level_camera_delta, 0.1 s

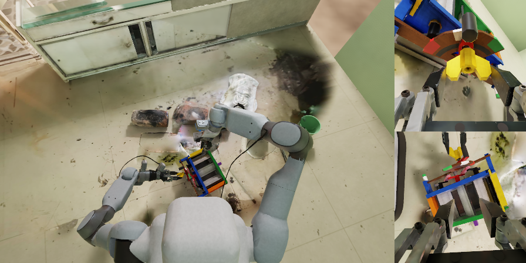R 46 1140 392, -23 94 -25, -17 21 96, 35. L -89 1350 298, 93 35 8, 32 -71 -63, 56. Camera 1509, 2 91 41, 100 -2 0

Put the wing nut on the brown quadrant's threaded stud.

R500500500500500500501 L500500500500500500460
